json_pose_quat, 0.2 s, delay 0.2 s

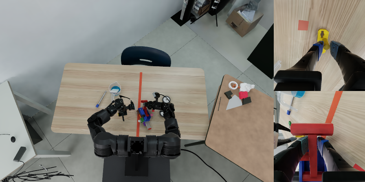R 317 -53 71, 26 79 -55, 25 -61 -75, 14. L 252 110 38, -9 -7 -99, -97 -20 10, 11. Camera -41 -6 1324, 35 1 -94, 2 -100 -1
{"right": {"position": [0.317, -0.053, 0.071], "rotation": [0.440, -0.879, -0.056, -0.177], "gripper": 0.014}, "left": {"position": [0.252, 0.110, 0.038], "rotation": [0.055, 0.775, -0.630, -0.015], "gripper": 0.011}}

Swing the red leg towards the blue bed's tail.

{"right": {"rotation": [0.441, -0.878, -0.055, -0.178], "gripper": 0.000}, "left": {"gripper": 0.026}}
